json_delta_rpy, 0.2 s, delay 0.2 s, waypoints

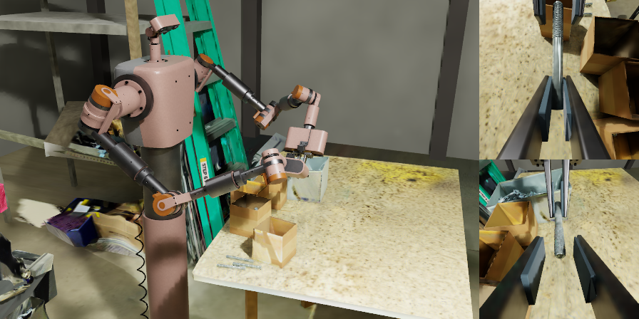R 560 -79 211, 4 85 -53, 100 -5 0, 26. L 564 -2 197, -3 -64 -77, -100 3 1, 9. Camera 948 -1676 862, -32 88 -34, 94 34 0

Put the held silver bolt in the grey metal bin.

{"right": {"position": {"x": -1.7, "y": -14.8, "z": 4.7}, "rotation": {"roll": -0.5, "pitch": 0.2, "yaw": 0.0}, "grip": 0.33}, "left": {"position": {"x": -1.7, "y": 22.6, "z": 0.3}, "rotation": {"roll": -0.6, "pitch": -0.3, "yaw": -0.1}, "grip": 0.00}}
